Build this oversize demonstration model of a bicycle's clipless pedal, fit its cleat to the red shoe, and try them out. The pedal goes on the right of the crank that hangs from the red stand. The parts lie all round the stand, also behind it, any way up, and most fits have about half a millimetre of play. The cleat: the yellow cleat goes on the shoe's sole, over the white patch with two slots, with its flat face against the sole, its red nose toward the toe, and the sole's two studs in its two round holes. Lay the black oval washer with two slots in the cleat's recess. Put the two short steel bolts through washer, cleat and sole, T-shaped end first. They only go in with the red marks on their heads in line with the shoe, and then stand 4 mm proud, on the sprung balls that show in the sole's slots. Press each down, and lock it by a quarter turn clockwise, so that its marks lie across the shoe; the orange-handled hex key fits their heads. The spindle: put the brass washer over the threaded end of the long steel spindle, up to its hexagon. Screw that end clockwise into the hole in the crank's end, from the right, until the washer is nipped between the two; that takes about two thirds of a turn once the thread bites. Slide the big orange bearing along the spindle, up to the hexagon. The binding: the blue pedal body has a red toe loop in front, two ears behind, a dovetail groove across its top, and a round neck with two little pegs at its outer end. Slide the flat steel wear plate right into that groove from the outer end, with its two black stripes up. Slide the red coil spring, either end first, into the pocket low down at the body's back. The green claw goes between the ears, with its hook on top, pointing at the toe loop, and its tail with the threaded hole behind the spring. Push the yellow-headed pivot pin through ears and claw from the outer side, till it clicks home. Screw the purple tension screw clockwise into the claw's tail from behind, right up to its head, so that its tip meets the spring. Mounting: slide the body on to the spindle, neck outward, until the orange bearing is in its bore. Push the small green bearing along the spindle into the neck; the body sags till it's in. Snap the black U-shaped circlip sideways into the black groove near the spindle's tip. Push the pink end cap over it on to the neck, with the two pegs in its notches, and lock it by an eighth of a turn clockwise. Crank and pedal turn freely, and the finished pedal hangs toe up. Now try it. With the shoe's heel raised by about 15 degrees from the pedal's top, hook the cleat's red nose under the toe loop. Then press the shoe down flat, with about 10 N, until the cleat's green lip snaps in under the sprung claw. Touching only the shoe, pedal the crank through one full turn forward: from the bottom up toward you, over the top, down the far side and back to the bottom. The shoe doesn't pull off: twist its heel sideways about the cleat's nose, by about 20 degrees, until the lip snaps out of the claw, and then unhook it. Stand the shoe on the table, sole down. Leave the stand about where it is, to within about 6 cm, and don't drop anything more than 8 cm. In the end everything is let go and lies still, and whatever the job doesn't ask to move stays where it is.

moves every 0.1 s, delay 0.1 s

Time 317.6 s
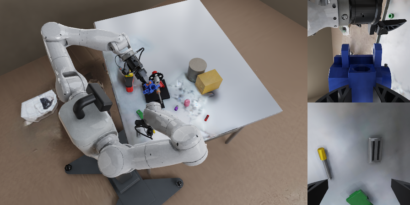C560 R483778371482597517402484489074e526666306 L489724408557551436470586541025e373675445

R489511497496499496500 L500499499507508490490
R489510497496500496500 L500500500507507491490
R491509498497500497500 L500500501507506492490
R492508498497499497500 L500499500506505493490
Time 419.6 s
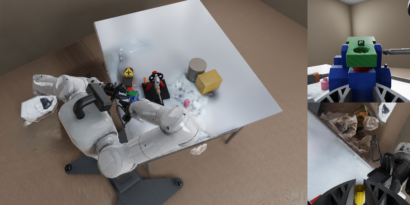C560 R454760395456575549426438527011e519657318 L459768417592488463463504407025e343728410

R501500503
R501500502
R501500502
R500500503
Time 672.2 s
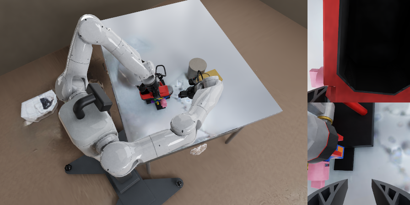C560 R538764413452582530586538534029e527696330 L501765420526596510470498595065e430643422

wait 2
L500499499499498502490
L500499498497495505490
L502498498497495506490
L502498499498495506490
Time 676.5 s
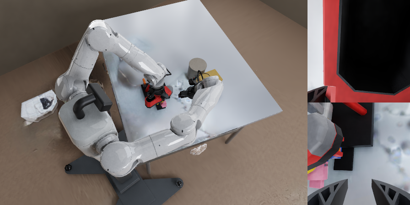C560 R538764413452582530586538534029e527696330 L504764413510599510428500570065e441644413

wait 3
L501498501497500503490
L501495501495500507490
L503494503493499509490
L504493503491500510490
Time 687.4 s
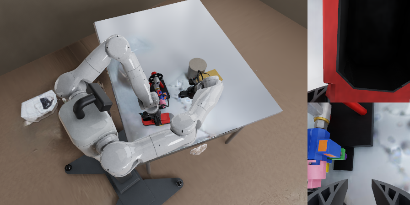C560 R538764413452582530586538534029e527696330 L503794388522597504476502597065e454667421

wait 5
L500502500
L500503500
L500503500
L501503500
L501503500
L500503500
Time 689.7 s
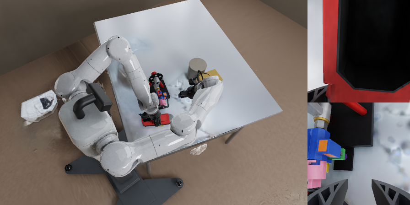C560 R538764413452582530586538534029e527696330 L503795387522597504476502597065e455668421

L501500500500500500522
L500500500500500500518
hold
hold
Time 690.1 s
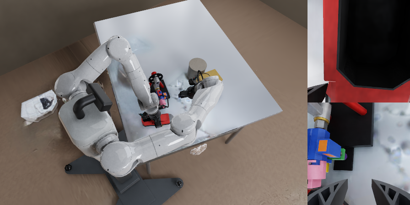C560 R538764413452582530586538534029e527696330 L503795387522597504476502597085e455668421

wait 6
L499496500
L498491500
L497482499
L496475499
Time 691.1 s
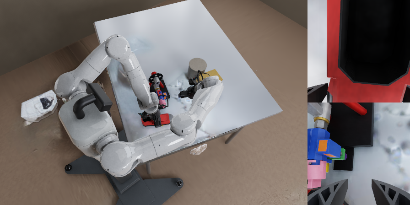C560 R538764413452582530586538534029e527696330 L502793387522598504476502597085e453666422

L496470499
L495467499
L495468499
L496470500
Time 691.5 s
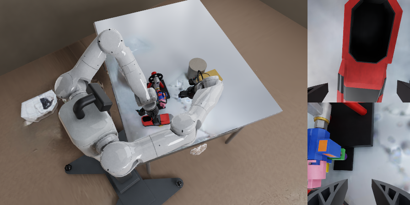C560 R538764413452582530586538534029e527696330 L499782387521598504476502597085e447659423

L498478500
L500485500
L500493500
L500497500
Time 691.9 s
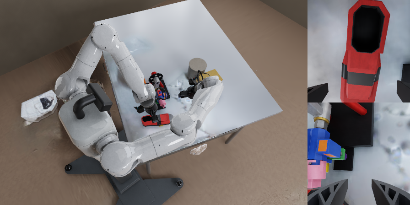C560 R538764413452582530586538534029e527696330 L498774387522597504476502597085e442653423

hold
hold
hold
hold
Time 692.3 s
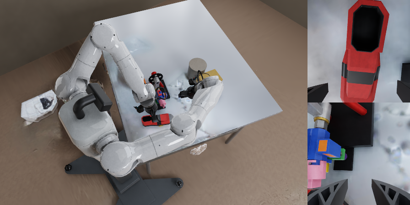C560 R538764413452582530586538534029e527696330 L498773387522597504476502597085e442653423

hold
hold
hold
hold
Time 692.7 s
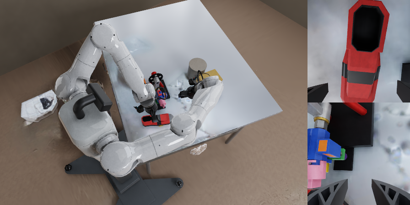C560 R538764413452582530586538534029e527696330 L498773387522597504476502597085e442653423

hold
hold
hold
hold
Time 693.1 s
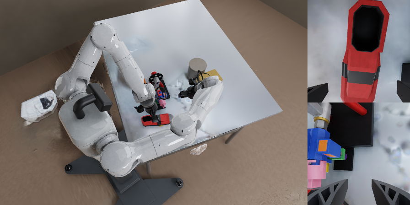C560 R538764413452582530586538534029e527696330 L498773387522597504476502597085e442653423

done
